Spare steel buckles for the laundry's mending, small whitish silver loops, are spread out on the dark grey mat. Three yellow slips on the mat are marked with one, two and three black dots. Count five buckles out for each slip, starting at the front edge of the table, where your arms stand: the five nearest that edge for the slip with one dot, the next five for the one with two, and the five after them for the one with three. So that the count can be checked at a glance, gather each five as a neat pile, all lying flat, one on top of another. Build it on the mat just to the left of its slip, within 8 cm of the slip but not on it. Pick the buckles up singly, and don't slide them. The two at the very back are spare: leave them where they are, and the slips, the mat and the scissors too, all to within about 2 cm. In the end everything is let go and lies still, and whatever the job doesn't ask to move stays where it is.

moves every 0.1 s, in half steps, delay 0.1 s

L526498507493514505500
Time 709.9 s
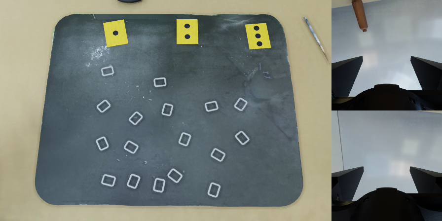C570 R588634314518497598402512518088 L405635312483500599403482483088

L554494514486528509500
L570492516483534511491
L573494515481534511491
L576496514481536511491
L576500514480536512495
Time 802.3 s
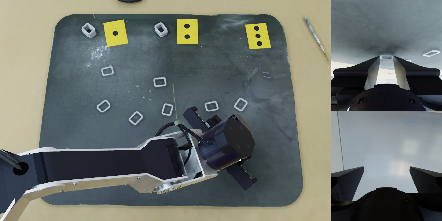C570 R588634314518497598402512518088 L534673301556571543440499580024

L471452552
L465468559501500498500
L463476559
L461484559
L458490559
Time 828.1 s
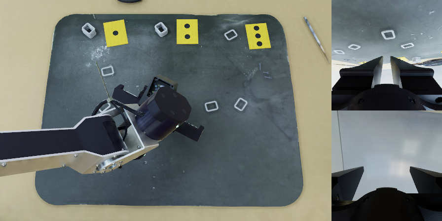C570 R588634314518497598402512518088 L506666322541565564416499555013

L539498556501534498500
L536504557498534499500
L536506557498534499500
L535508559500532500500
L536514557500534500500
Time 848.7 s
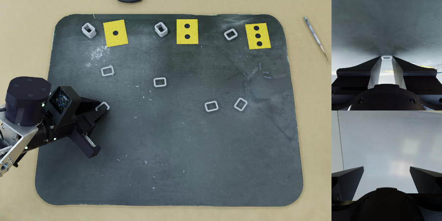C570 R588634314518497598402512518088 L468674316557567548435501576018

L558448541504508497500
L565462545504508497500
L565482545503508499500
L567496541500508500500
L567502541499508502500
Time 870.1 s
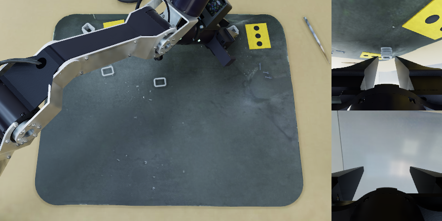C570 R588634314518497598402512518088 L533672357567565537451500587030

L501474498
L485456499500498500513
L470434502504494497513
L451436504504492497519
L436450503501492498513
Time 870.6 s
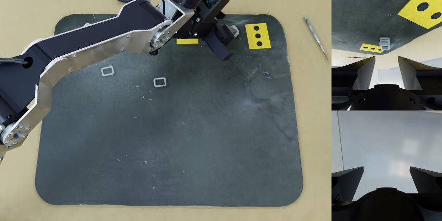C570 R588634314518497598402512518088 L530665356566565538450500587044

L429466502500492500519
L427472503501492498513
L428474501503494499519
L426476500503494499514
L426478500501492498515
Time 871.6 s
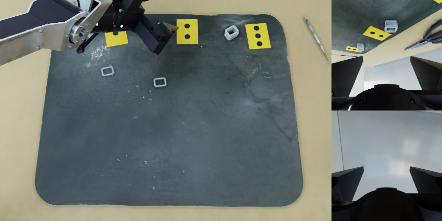C570 R588634314518497598402512518088 L494657357561565545440501580087

L425488502501492498500
L425490502503492499500
L426490500503492499500
L426492500501492498500
L426494500501492498500
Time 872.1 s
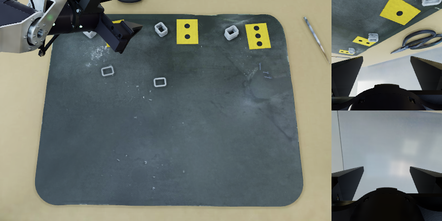C570 R588634314518497598402512518088 L477656357559565548436501577087

L425494502503492499500
L426494500503492499500
L426494500503492499500
L426496500502492501500
L424498499500492500500
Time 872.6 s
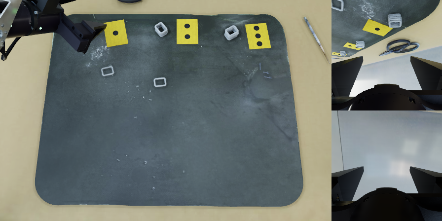C570 R588634314518497598402512518088 L460656358556564552432500573087

L424498499500492500500
L423500501500490500500
L424500499500490500500
L429500497500492500500
L454500497
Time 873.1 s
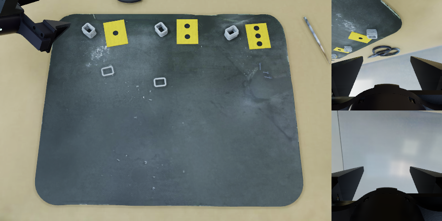C570 R588634314518497598402512518088 L442656358553564555428500569087

L462500499
L463500497
L461500498
L466500500
L475500501
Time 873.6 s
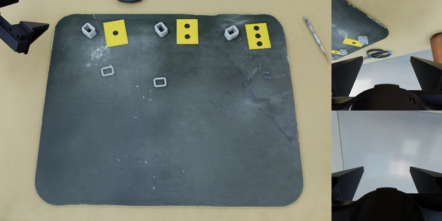C570 R588634314518497598402512518088 L433656358553565555427500569087

L480500499
L483500498
L484500501
L484500501
L484500501
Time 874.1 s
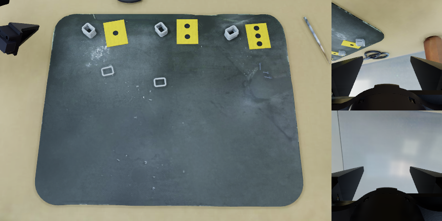C570 R588634314518497598402512518088 L429657357553565555427500569087

L489502499
L496500500
hold
hold
hold
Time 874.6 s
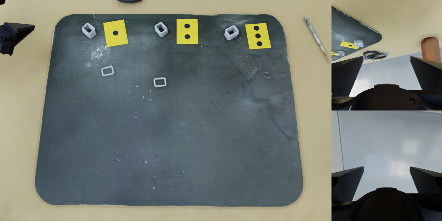C570 R588634314518497598402512518088 L428657357552565555427500568087

hold
hold
hold
hold
hold
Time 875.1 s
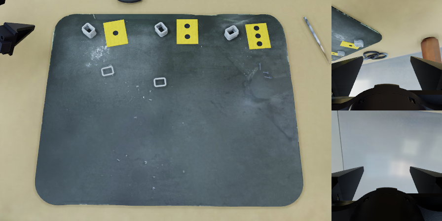C570 R588634314518497598402512518088 L428657357552565555427500568087

hold
hold
hold
hold
hold
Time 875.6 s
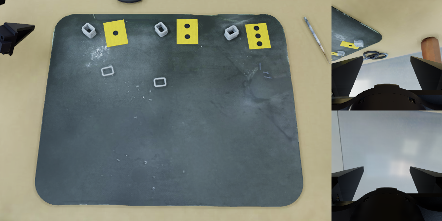C570 R588634314518497598402512518088 L428657357552565555427500568087

done
